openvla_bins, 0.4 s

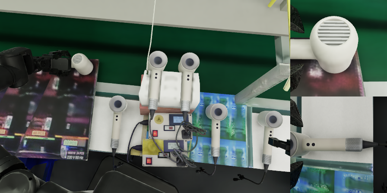R 567 183 994, 5 -5 100, -99 -9 5, 68. L -371 -163 1163, 29 -13 95, -5 99 15, 61. Camera 1148, 0 -28 -96

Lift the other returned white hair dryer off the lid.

128 128 128 128 128 128 183 129 128 129 127 128 128 0
